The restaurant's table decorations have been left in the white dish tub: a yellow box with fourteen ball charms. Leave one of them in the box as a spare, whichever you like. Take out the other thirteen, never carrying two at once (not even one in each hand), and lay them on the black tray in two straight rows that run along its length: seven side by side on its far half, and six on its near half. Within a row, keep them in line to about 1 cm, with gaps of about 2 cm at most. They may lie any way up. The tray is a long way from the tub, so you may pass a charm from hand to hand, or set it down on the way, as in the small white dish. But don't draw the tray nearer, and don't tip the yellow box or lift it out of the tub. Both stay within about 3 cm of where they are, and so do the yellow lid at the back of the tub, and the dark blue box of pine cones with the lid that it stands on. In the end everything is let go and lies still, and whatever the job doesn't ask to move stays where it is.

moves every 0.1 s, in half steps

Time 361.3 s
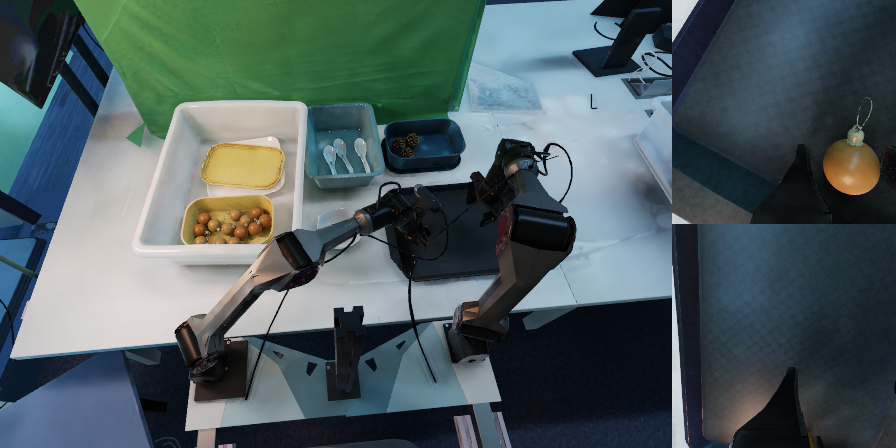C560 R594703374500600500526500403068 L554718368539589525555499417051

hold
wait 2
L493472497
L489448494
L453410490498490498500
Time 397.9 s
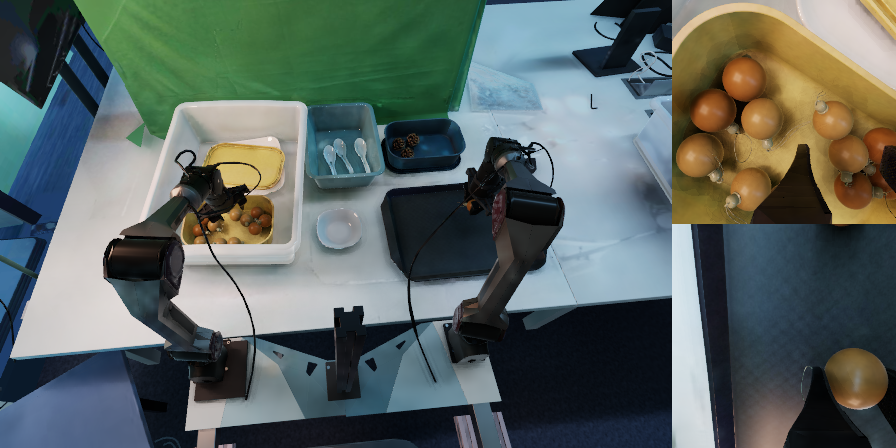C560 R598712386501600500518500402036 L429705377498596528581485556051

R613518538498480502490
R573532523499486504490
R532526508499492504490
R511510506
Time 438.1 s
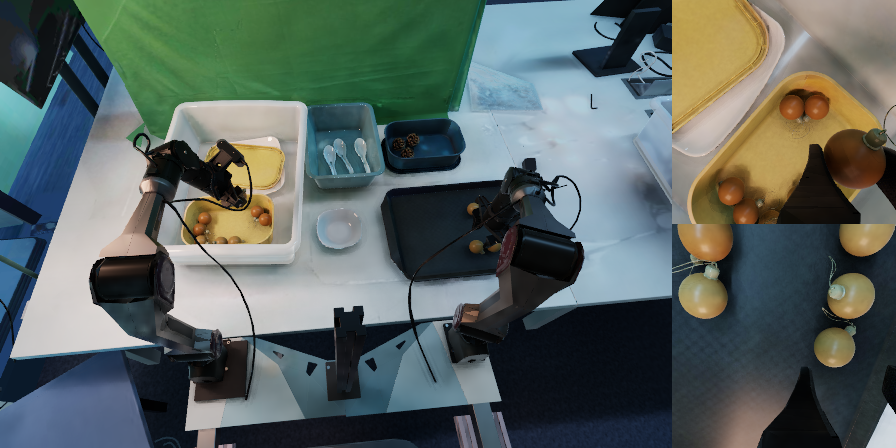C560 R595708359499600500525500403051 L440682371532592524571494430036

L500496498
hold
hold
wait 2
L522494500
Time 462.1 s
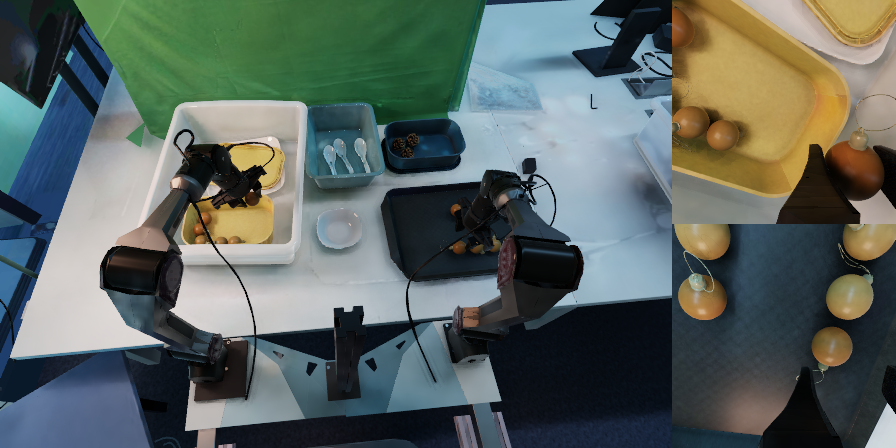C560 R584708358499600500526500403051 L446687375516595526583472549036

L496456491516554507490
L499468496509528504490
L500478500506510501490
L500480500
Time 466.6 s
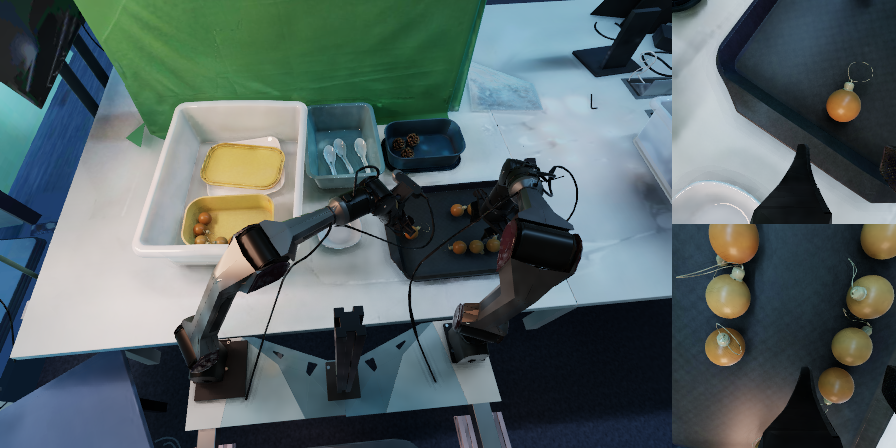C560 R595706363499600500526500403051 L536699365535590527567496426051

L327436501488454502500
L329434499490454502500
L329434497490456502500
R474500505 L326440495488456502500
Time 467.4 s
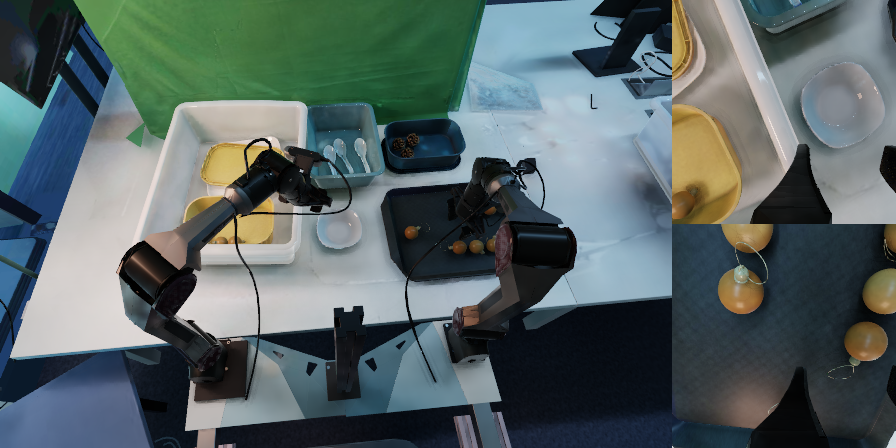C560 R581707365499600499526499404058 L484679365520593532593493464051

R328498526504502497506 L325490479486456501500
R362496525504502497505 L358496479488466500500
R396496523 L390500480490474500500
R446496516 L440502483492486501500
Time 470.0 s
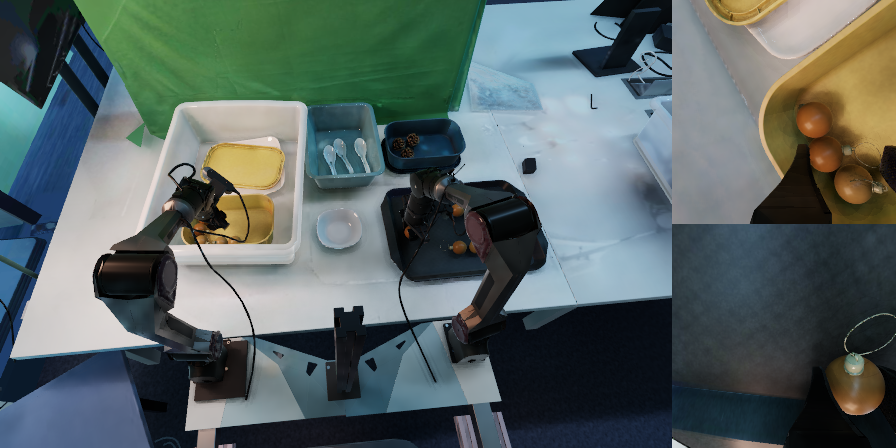C560 R552721369501600499526499403036 L412705372475591533580539453051

R506462501500500502492 L485520517503508506500
R540444527 L498508513
R575430555 L500506510
R610450577 L499508508
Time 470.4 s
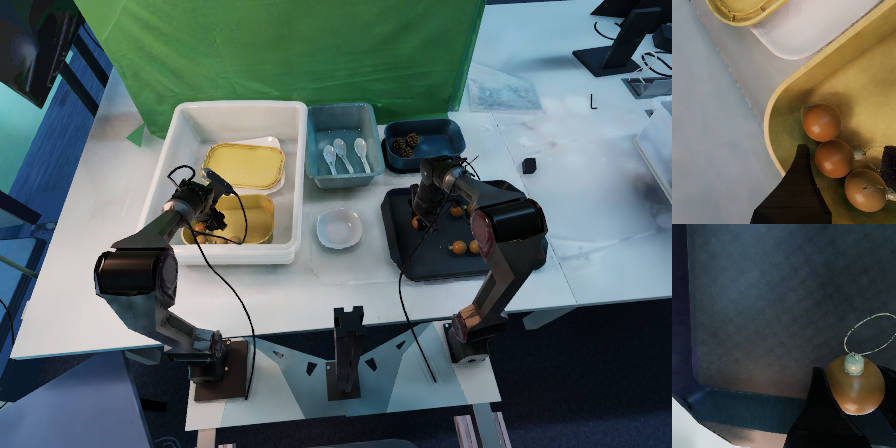C560 R560714376501600500526500403036 L411706372475591534578540452051

R623476585 L499508508
R595514564 L499504508
R562534539 L501502504
R528526517
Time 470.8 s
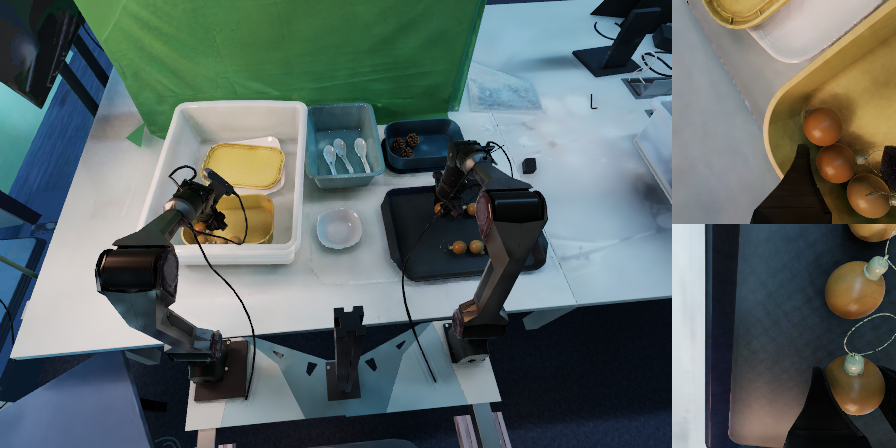C560 R575716384501600497526497404036 L411707373475590534577540451051

R510512512
R503500514
R500496512507502503490
R500496512505502503490
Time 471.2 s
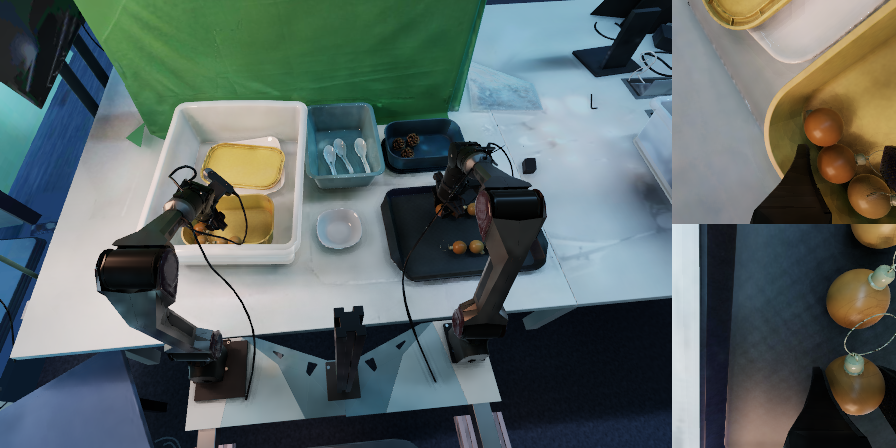C560 R575717385501600497527497404036 L411707373475590535577540451051

R500496510
R501496508
R501498506
hold
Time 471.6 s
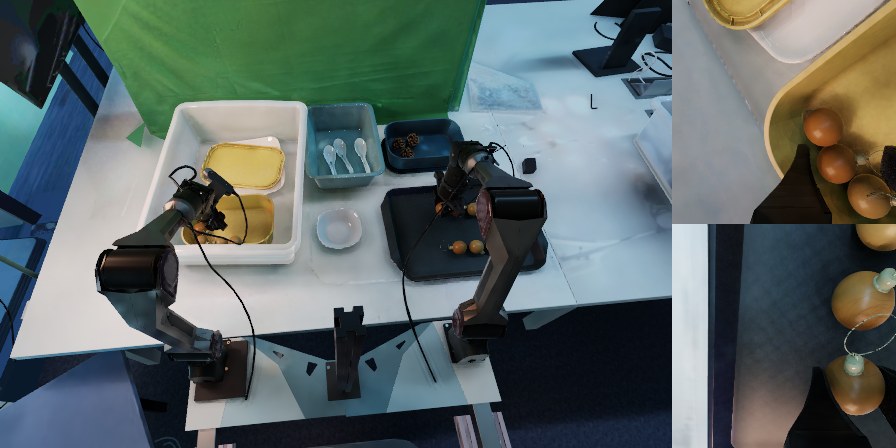C560 R575716386500600498526498403036 L411707373475590535577540451051

hold
hold
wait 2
R501518494 L494514509507478493500
R502534489 L487530519513458483500
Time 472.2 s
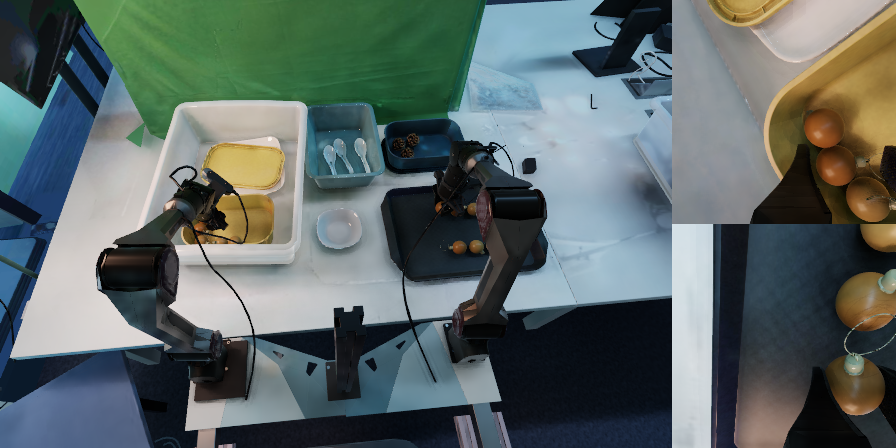C560 R575717386500600499526499403036 L411707373474590534579540454051

R502534487 L481548528514450479500
R500528488 L477558531514452479500
R500516490498500498517 L481552528510468488500
R501510492498500498517 L484540525507484495500
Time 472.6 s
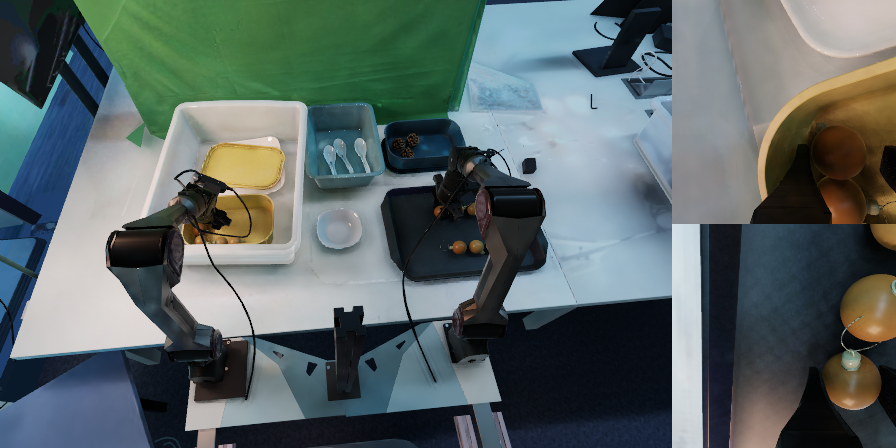C560 R575720386500600500526500403040 L408717377474591533592534479051

R500494490498500498511 L491520518506496497475
R498480488 L494504511504498499475
R498452488 L497500505502500500488
R499422492 L498498502500500500492
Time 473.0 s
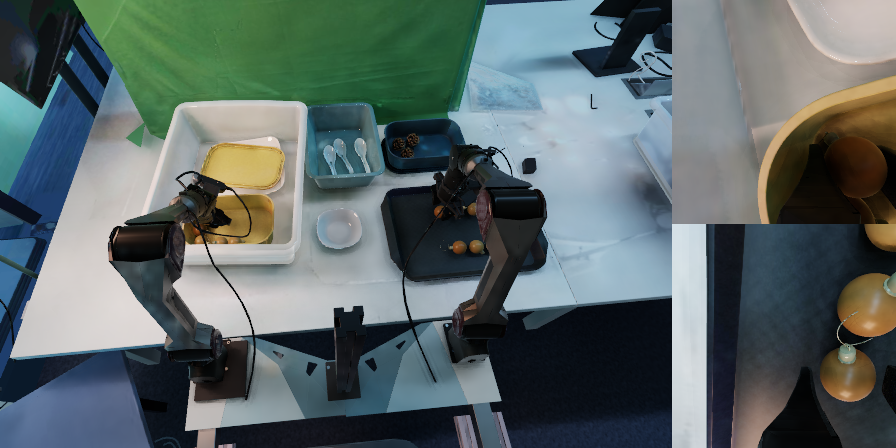C560 R575717386500600500526501403051 L407720379474590534592533481036

R499424492 L503478495500500500492
R500438490 L508458488500500500492
R500464488 L526414475500504498490
R502482487 L544376465499510496490
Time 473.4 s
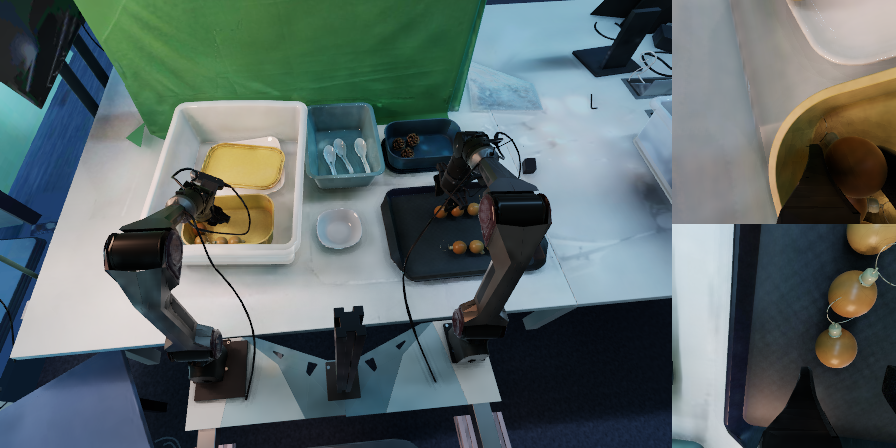C560 R575708387499600501526501404051 L409712378475590535592533481036

R502490487 L582366471498528488490
R500492490 L612374477496542478490
R502492489 L632390486495550474490
R502492489 L643398490495554472490
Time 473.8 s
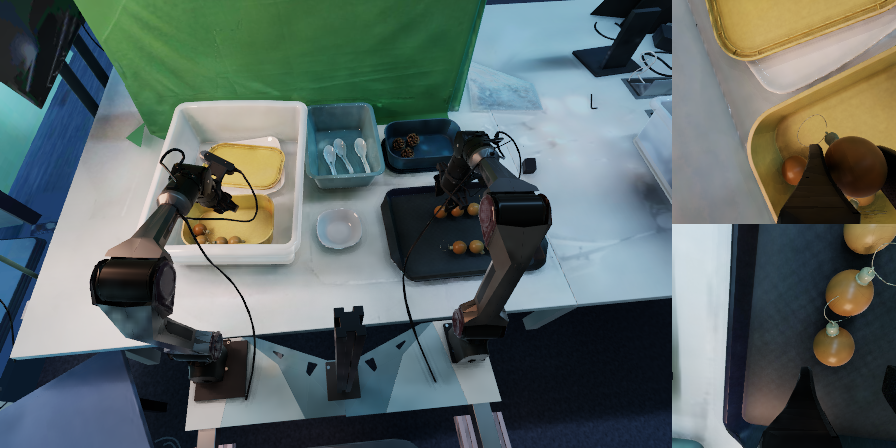C560 R575708386499600500526500404051 L425692376492592537589523461036

R501494492 L618422490494544479490
R501498494 L592440489495534483490
L553464488496520491490
L528480489497512494490
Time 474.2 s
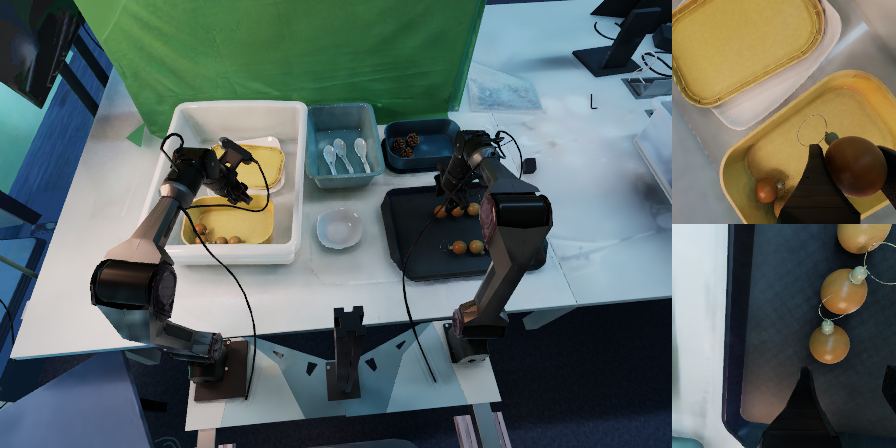C560 R575707386500600500526500403051 L437684376506593536584515447036

L515490491499506496490
L511492492
L511492492
L509492492
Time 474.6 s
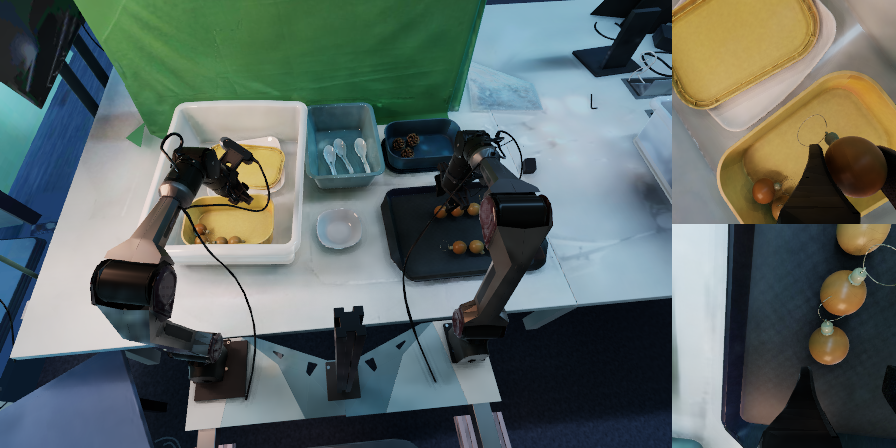C560 R575707386500600500526500403051 L438683375507593536583514446036

L507492493
L505494495
L504496497
hold
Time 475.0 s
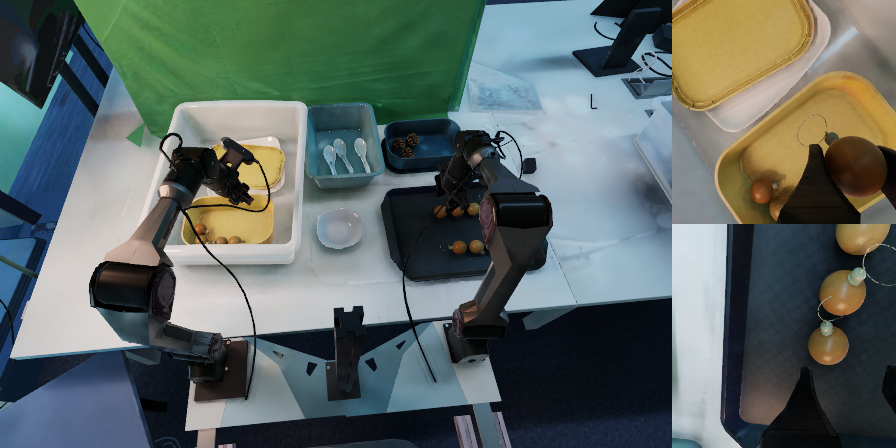C560 R575707385500600500526500403051 L439683375508593535583514445036

hold
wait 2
R512494498 L524494500500502500490
R524490496502500502500 L546486498500504498490
R551492491 L591478495499508496490
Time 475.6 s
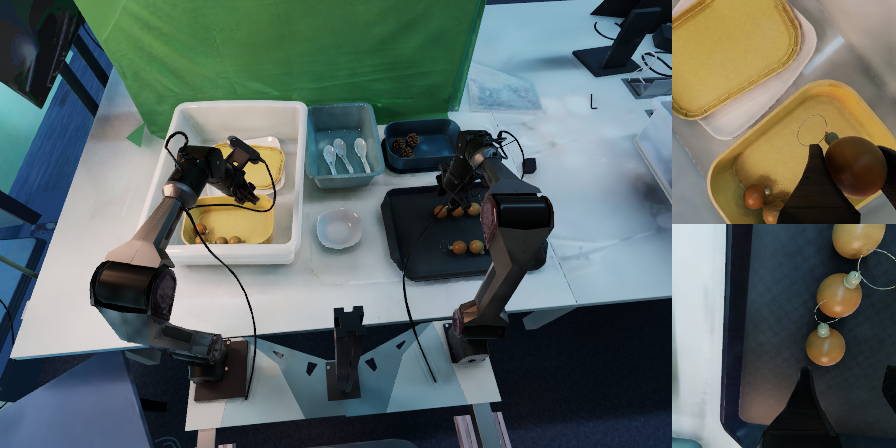C560 R577706385500600500526500403051 L445681374511593536581513443036

R579496486 L621474492499510494490
R573500489500500500500 L645480492497512494490
R557502491 L651492492495512495490
R530500497 L653508494495510495490
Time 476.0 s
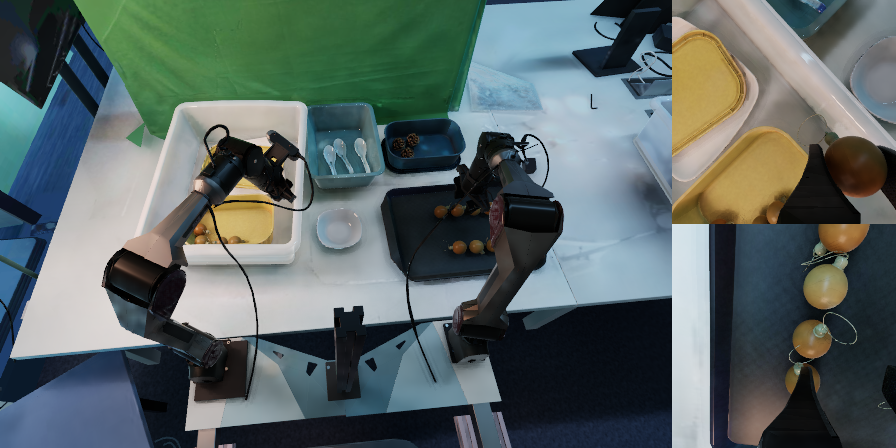C560 R588706383500600500525500403051 L470675372518592534576509435036

R514500499 L653518494497510494490
R506500501 L653536494497510494490
R504500501 L652548496497510494490
R504500501 L651562501499512494490
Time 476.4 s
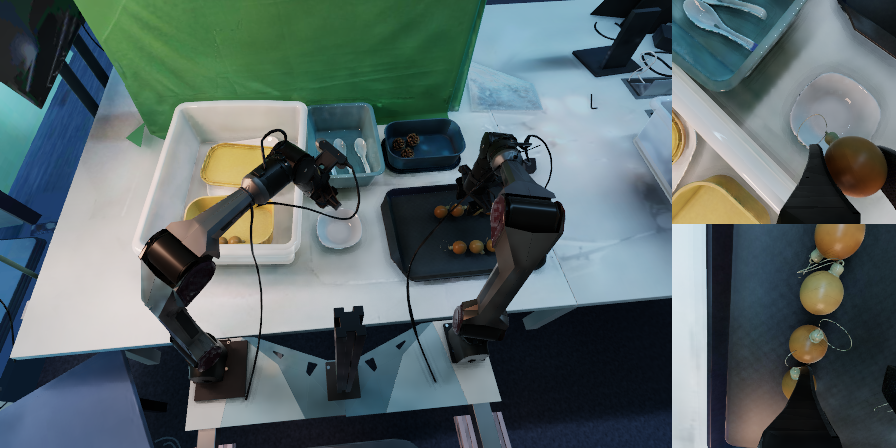C560 R589706382500600500526500403051 L496680370524592530570505429036

R503500504 L651568503501512494490
L651574503502512491490
L651574503502512491490
L651574503502512491490
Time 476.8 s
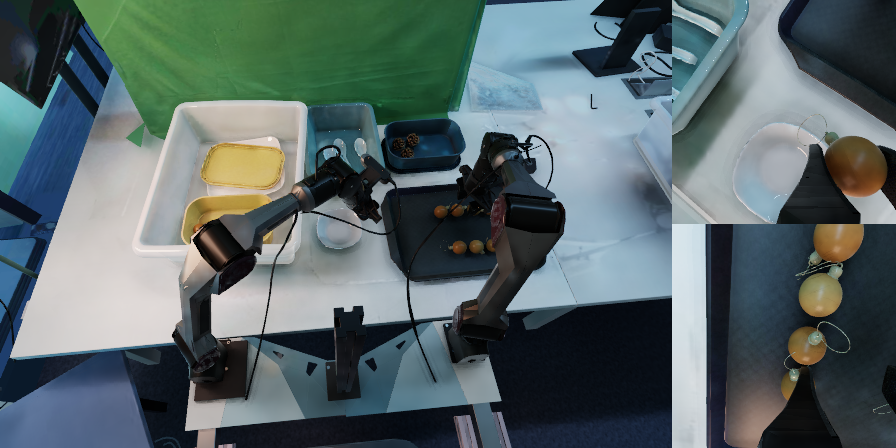C560 R589706382500600500526500403051 L521692368530591527563502423036

L651574501502512491490
L646582499502512489490
L642590498502512489490
L614604501501508492490
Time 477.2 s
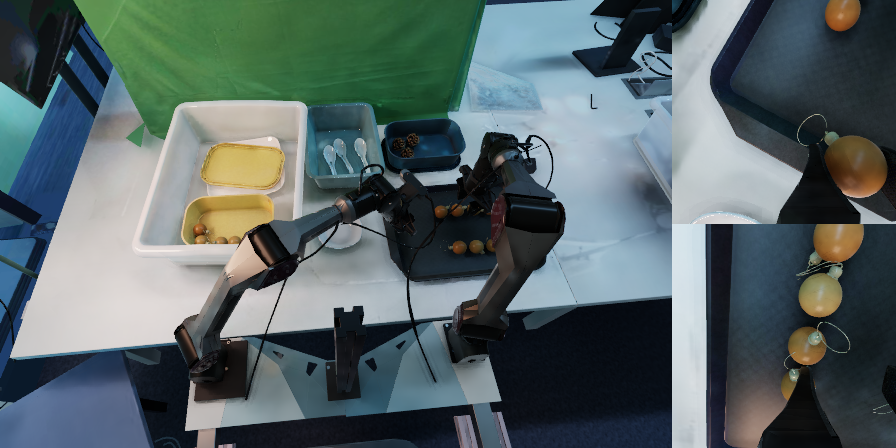C560 R589706382500600500526500403051 L542703368535590525557501418036

L587614500499506494490
L551594503
L527570505
L514536508501498496517
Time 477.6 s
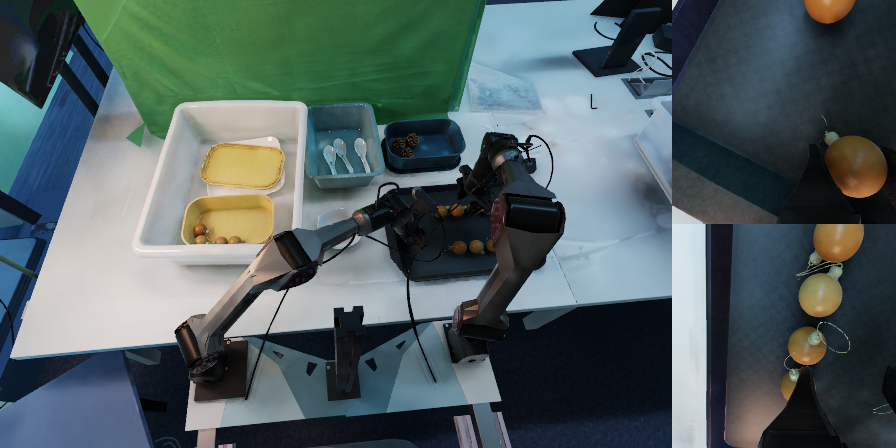C560 R589706382500600500526500403051 L553720367537590523554499416038

L510516508503498495517
L505512505502498498510
L501514504
L500514502
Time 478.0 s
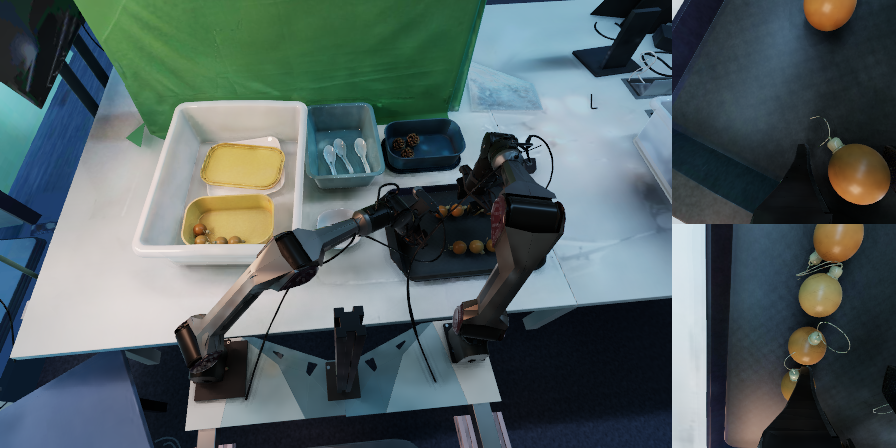C560 R589706382500600500526500403051 L553719367539589524554499416051

L500514502
L494488499
L489462496
L456420492498488500500
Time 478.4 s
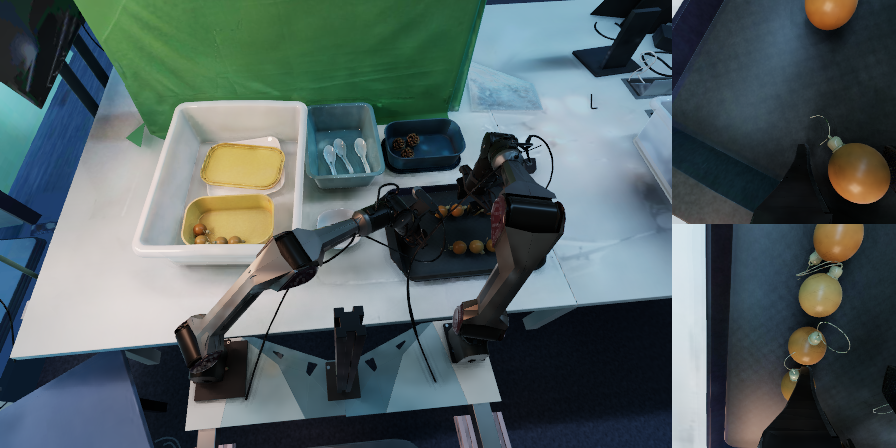C560 R589706382500600500526500403051 L553718367538589524555498417051

L423382490496478501500
L381380493494468501500
L352398501492462501500
L332418506492458503500
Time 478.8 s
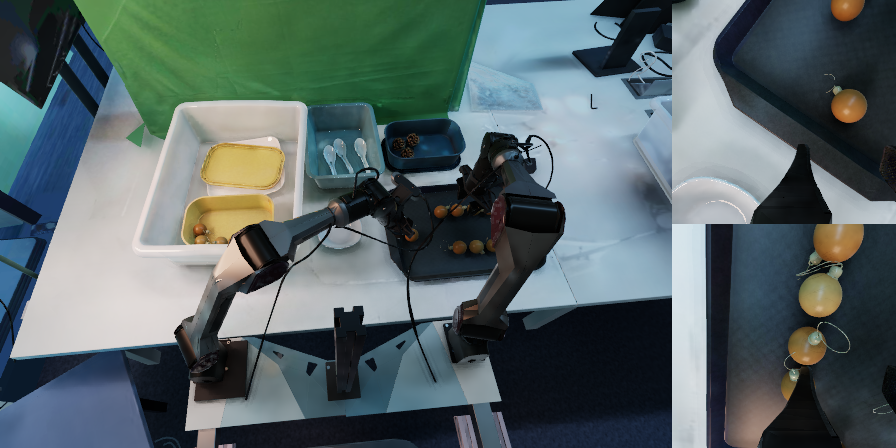C560 R589706382500600500526500403051 L539701364535590526566496425051

L329428509492456503500
L330428507492456503500
L330428505492458503500
R478500492 L327434501491458504500
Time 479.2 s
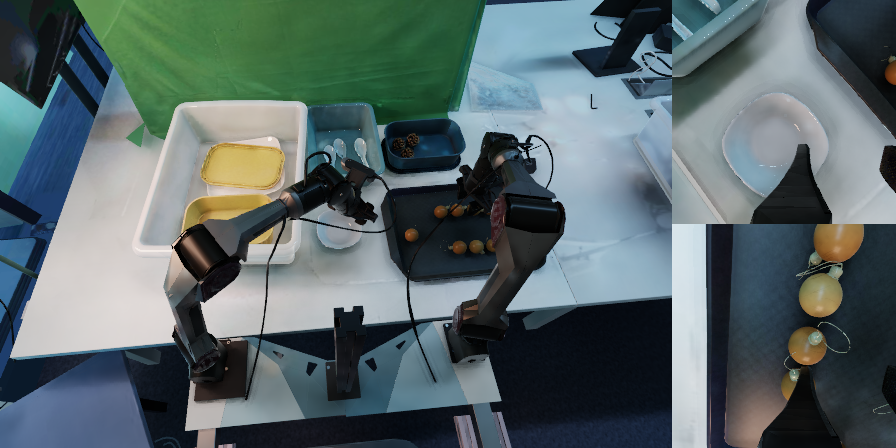C560 R589706382500600500526500403051 L512689365528591529582493443051

R456502484 L325440500491458504500
R410504466498502500508 L322452496491458504500
R371506451498500500508 L320462493488458502500
R349506442500500500509 L321476488488458502500
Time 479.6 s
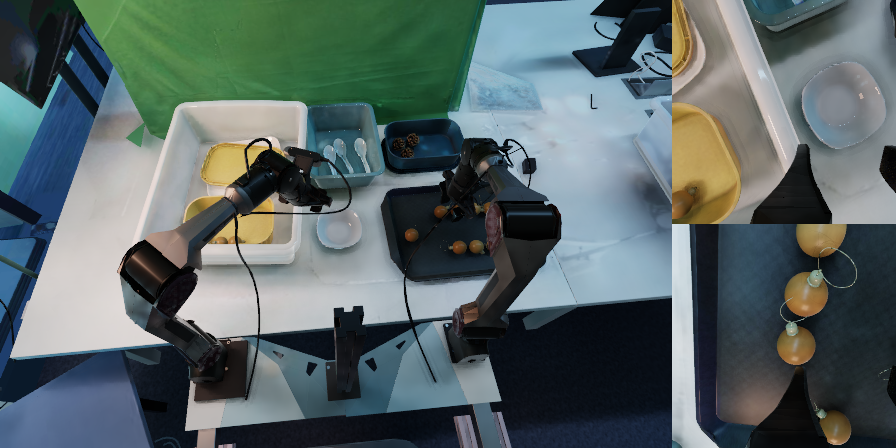C560 R574707377500600499526499403060 L480679366519593532594492468051

R345506441500502500506 L324484486488458502500
R377504451500502500505 L359492485490468502500
R410504462 L390494486492478503500
R453504476 L439496487494490503500
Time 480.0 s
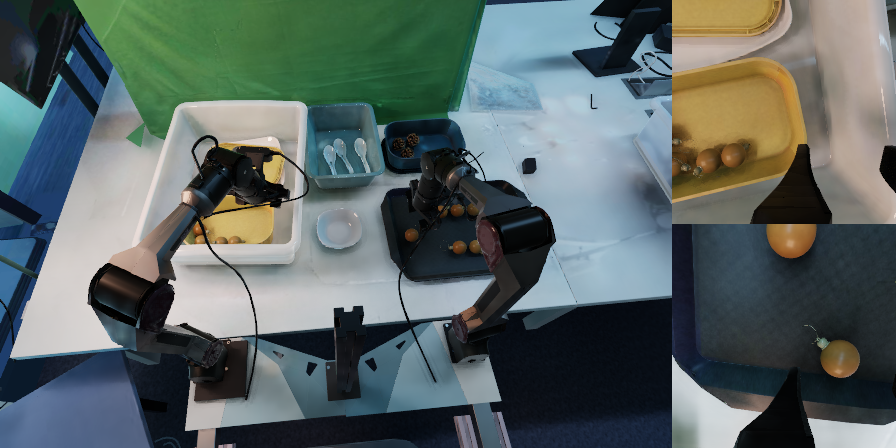C560 R554707370500600498526499403066 L458677365512594531599492487051

R481502485 L470498489496496501500
R496502491 L488500490
R499502492 L492500491
R501502494 L493498493
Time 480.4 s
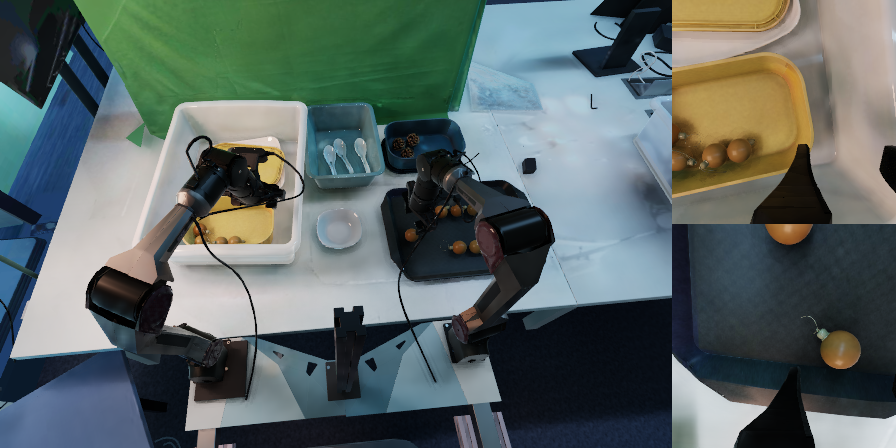C560 R553707370500600499525499403066 L457677365512595530599491488051

R501502494 L493498493
R501502494 L495498493
L495500495
hold
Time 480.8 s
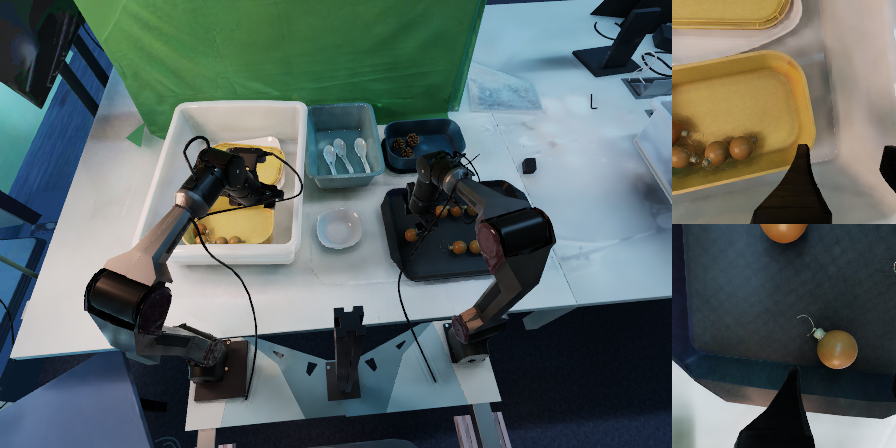C560 R553707369500600499525499403066 L456677364512595530599492488051

hold
hold
hold
hold
R497516496500490500500 L482506501497514505500
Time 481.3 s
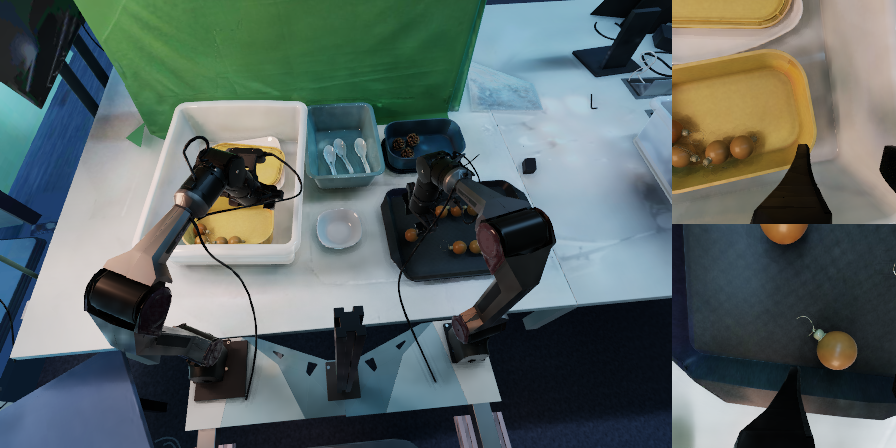C560 R553708369500600499526499403066 L456677364512595530599492487051

R495534493500478500500 L462514505495528507500
R495562493500466500500 L432526508496552513500
R497584496500458500500 L413536512495568517500
R498578498500470500490 L403544514496576521500
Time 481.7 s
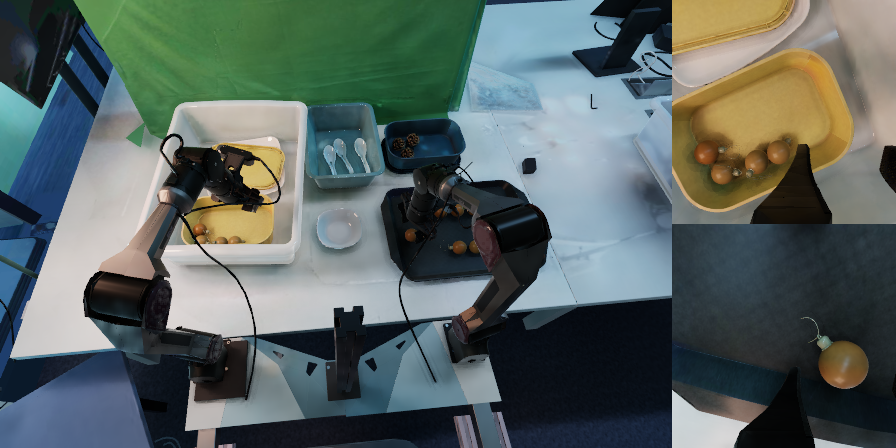C560 R552717368500600499541499409064 L443680365513596525592498461051

R498560500500484500490 L401548514496580523500
R498532502500494500466 L401554512495580525500
R498516502500498500470 L401558512495582527500
R500508500498498500484 L405564511489582527500
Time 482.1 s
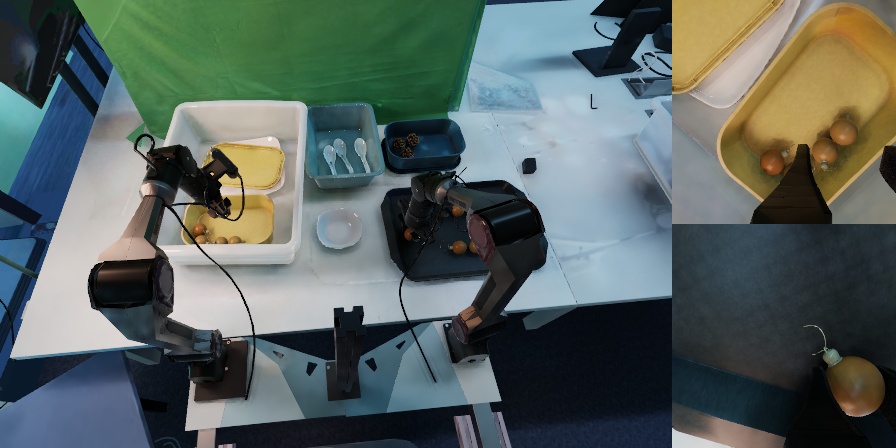C560 R552722368500600500544500410036 L426687367510598518565507425051

R500506498498498498492 L405568511487582527500
R502488498498498498492 L405572513482582526500
R504470497498500500492 L406572517480582526500
R533448482498512500490 L422564516481564520500
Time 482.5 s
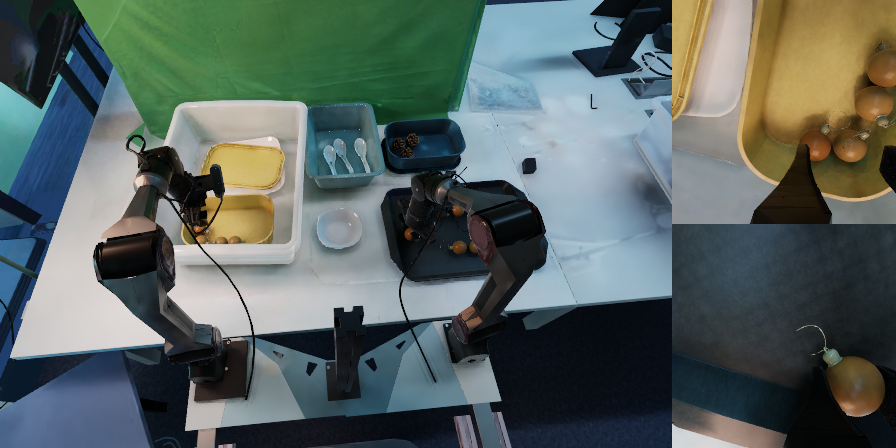C560 R552721368500600500545500411036 L413697368505600507530505405051

R563430464498522500490 L437556514484544513500
R593454444498530500490 L461534511491524508500
R613490426496532499490 L479518510497512505500
R586522439494524499490 L490508510
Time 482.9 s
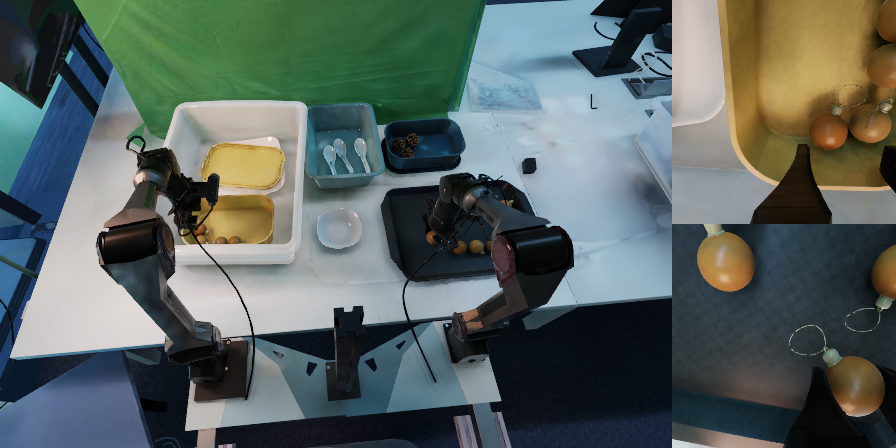C560 R567713359500600500530500405036 L406704369501600499511499401051

R552534464498516500490 L492504512
R523522490500508502490 L494504509
R510510500 L494506509
R505502503 L495506507
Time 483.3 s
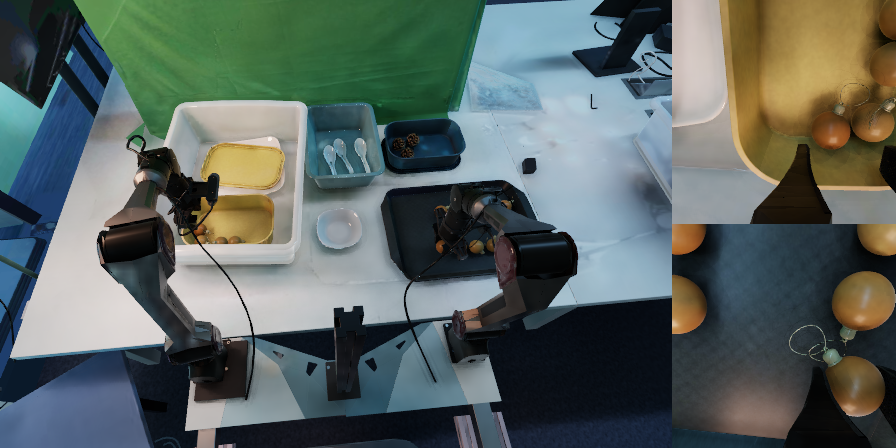C560 R571717356501600499526499404036 L405704369501600499510499401051

L497504505
L499500504
hold
hold
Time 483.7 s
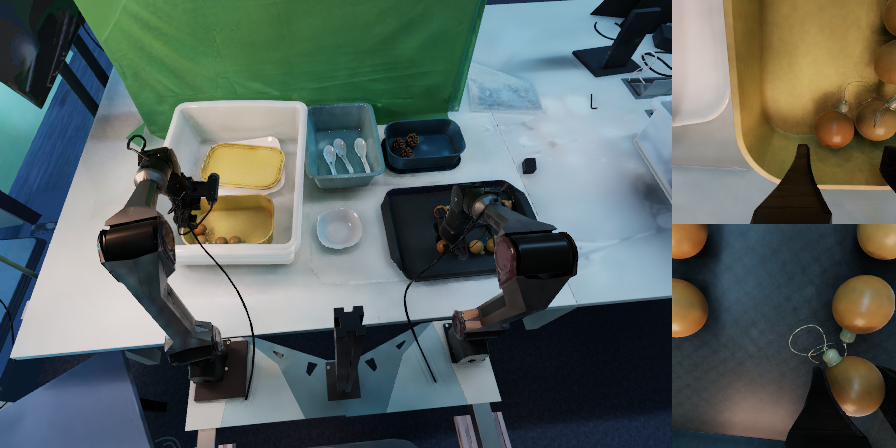C560 R572717356501600499526499404036 L405704370500600499510499401051

hold
hold
hold
hold
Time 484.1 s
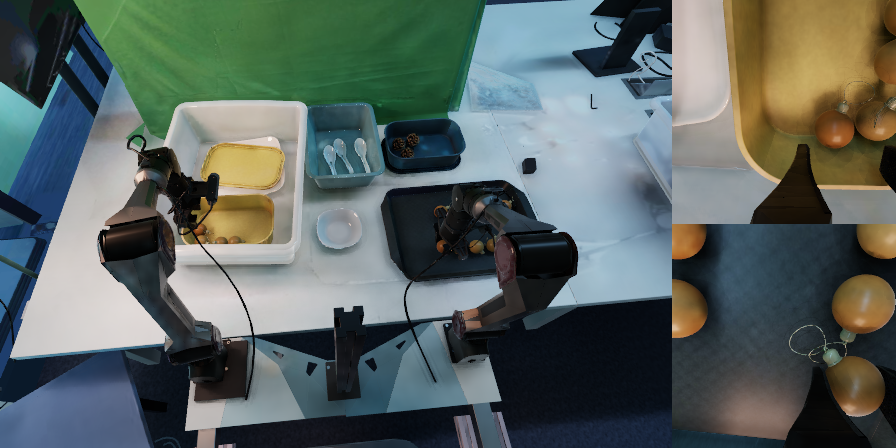C560 R572717356500600499526499403036 L405704370500600499510499401051

R500516500 L498518498498498498500
R500532500 L494536499
R500532500 L496562499
R500522500 L495582493496500499500
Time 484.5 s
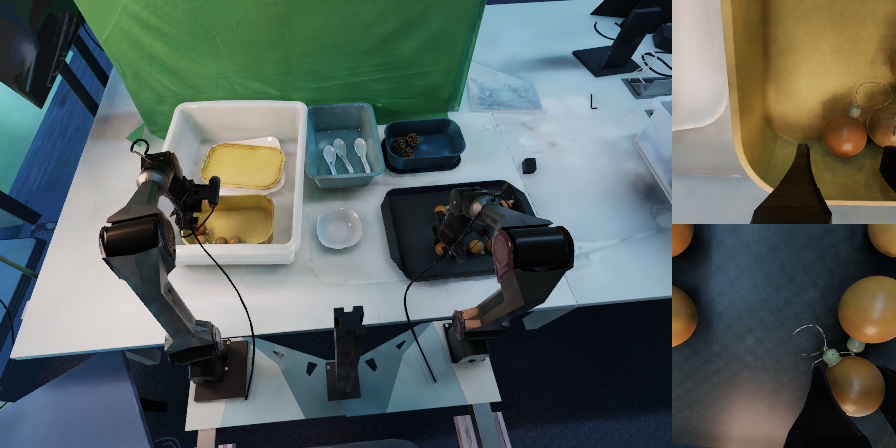C560 R572721356500600499526499403036 L404709371500600499510499401051

R500510500502500500517 L499574492
R500504498502500500517 L499556492
R500488498500500500511 L501530494498500498475
R500474498 L501514494498500498475
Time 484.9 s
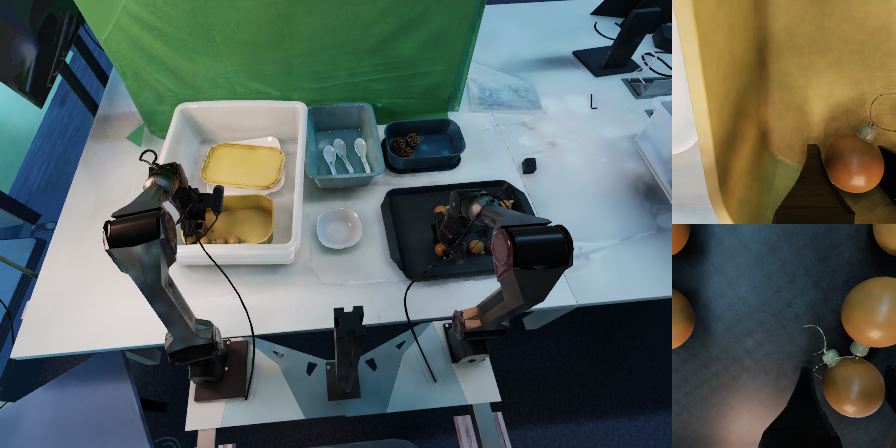C560 R572722356500600500526500403051 L404718371500600499510499401039

R500444500 L501506492498500498489
R500418500 L500506490498500498492
R500422500 L500480490498500498492
R501436496 L502454489498498498492
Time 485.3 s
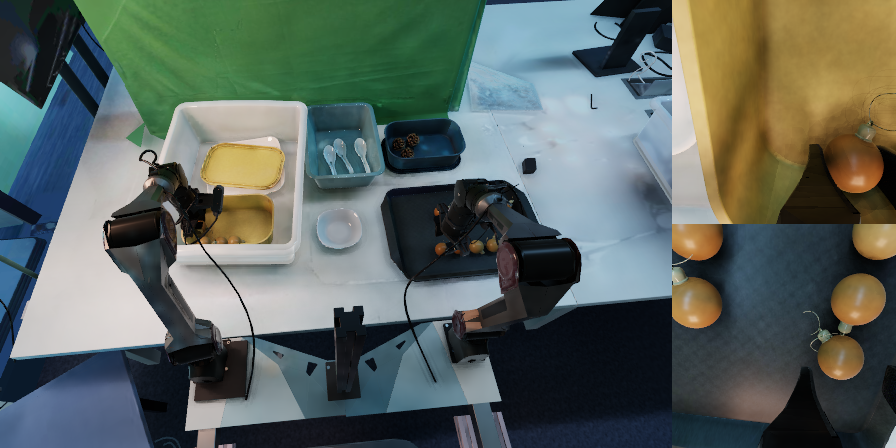C560 R572711357500600500526500403051 L404718371500600498510498400036

R501462496 L517404493508494497490
R501478496 L533358500518490497490
R502486498 L580354506526482487490
R502488500 L623372508530474476490
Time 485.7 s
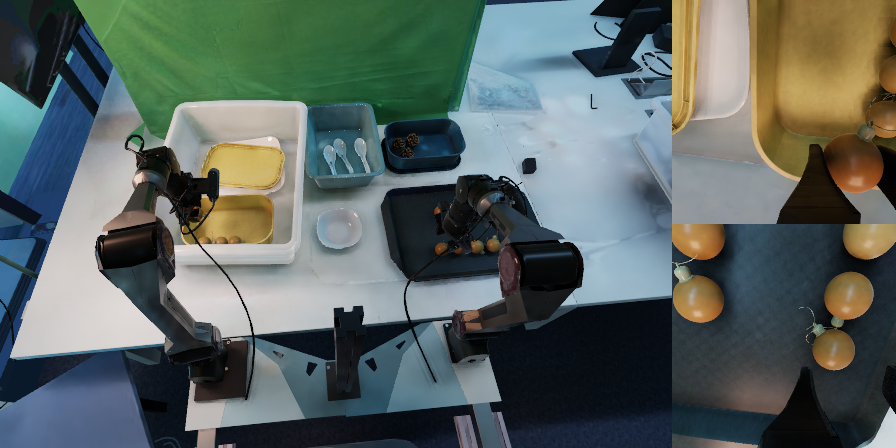C560 R572709356500600499526500403051 L407701371501600506514506401036

R500488500 L654396506526470467490
R500488500 L664408506523468461490
R500492500 L636428501514474465490
R500496500 L606442501509478472490
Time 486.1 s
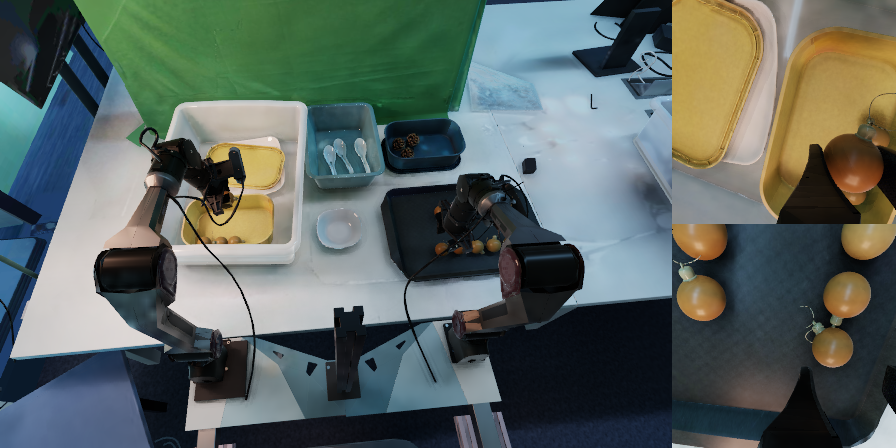C560 R572708356500600500526500403051 L433686374517596522532516407036

L561462499505486483490
L532474496502492491490
L515482495501498496490
L511484496
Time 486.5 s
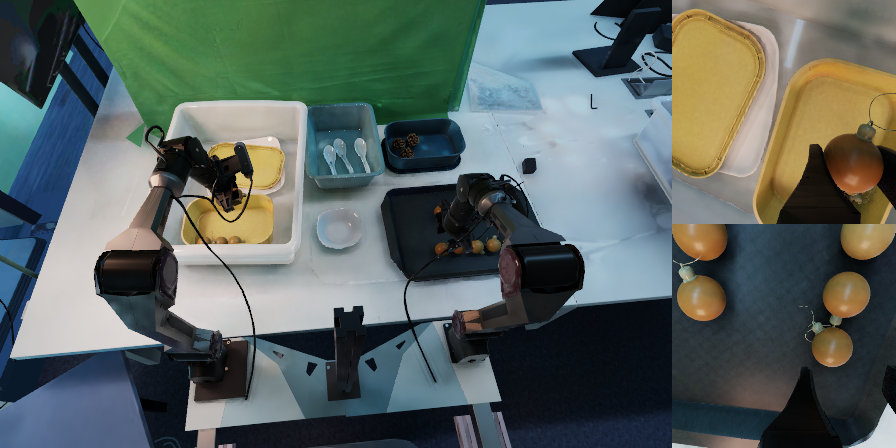C560 R572708356500600500525500403051 L437684374519595524537515408036

L511486496
L511486494
L509488496
L506492497
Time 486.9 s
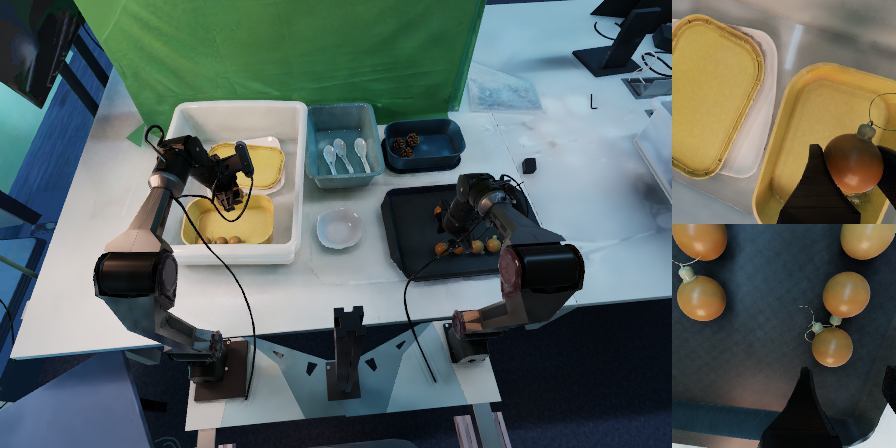C560 R572708356500600500525500403051 L438683374520595524537515408036

L502496500
hold
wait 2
R520492507 L522494498500498498490
R539486511 L546486498499496496490
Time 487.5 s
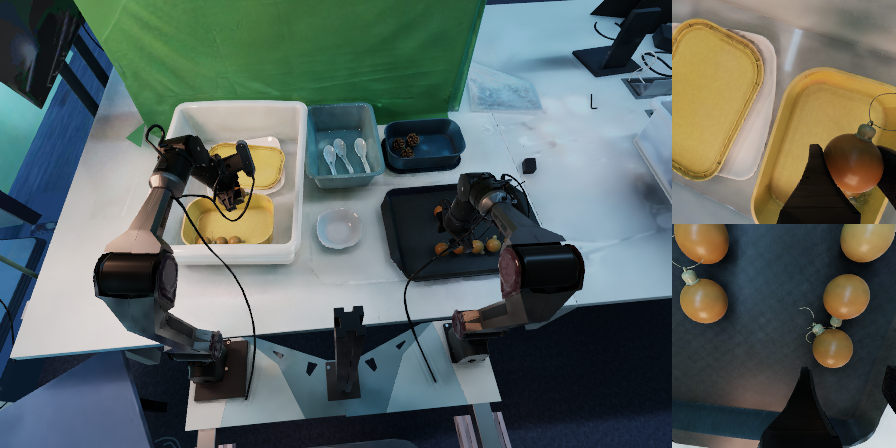C560 R573707357500600500525500403051 L440682373521595524537515408036

R586488525 L593478495501494494490
R622496532 L625472493501494492490
R615504530 L645474492499492492490
R591508522 L651480492496492491490
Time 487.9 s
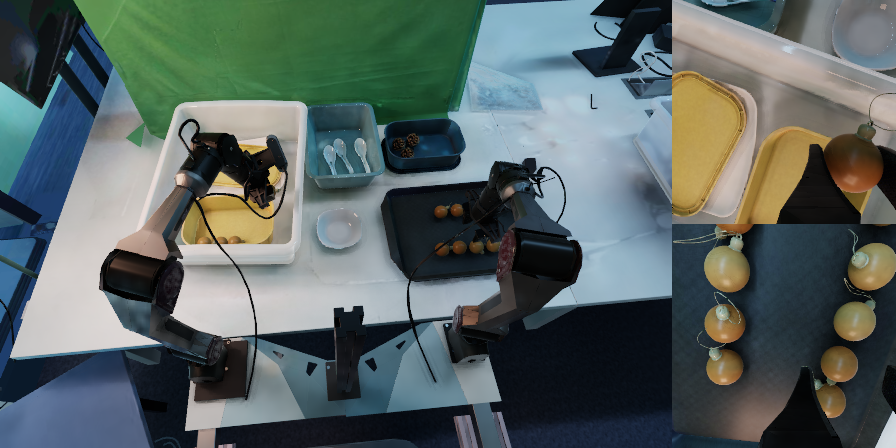C560 R591705362500600501524501403051 L462676372526593525540513409036

R549508511 L653502494495490493490
R521506504 L654518496493490493490
R506506499 L654536498495490493490
R502506498 L653544504499490492490
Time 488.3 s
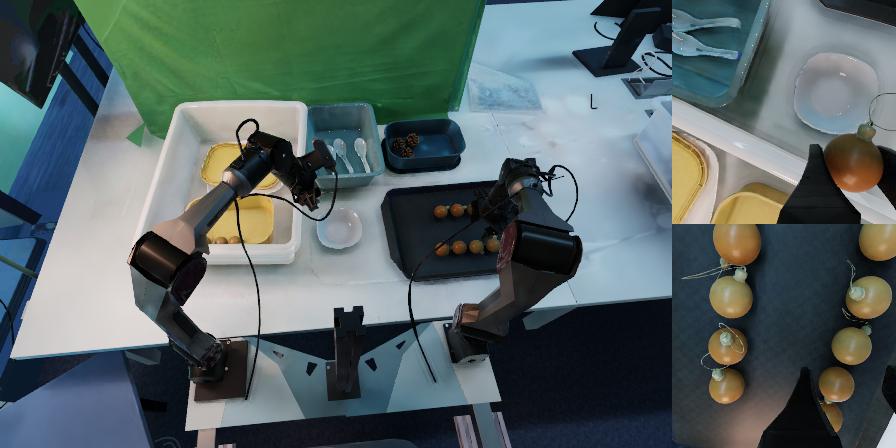C560 R595705363500600501525501403051 L489678369529593522544507410036

R502506498 L652558507501490492490
R500506498 L652566507501490492490
R500506498 L650572507500490490490
L650574507502490489490
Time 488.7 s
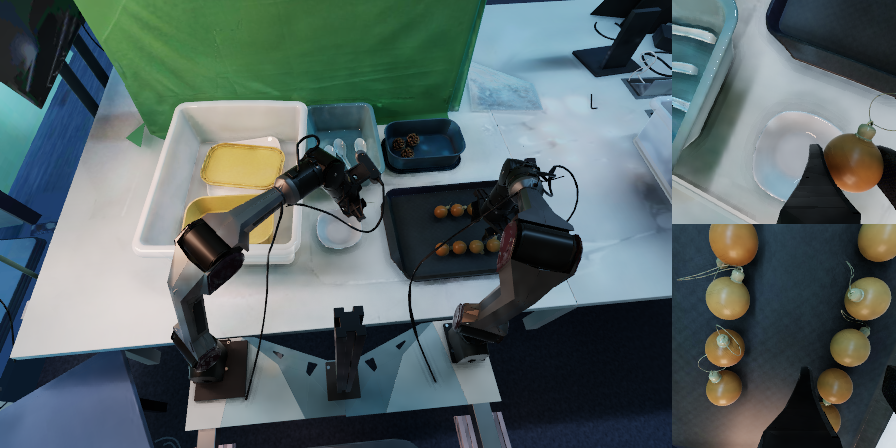C560 R595706363500600500526500403051 L511687368532592521548503412036

L649574505502490489490
L649574505502490489490
L647580503502492489490
L643588504502492489490
